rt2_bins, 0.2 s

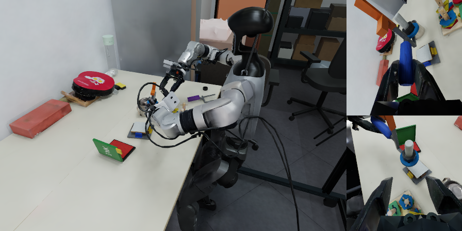R 297 34 190, 31 75 -59, 92 -40 -2, 53. L 295 194 193, 59 -71 -38, -59 -6 -81, 20. Camera -16 792 627, 28 -77 -57, -94 -35 0

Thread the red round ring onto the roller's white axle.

0 122 119 122 130 129 119 88 128 128 128 128 128 128 231
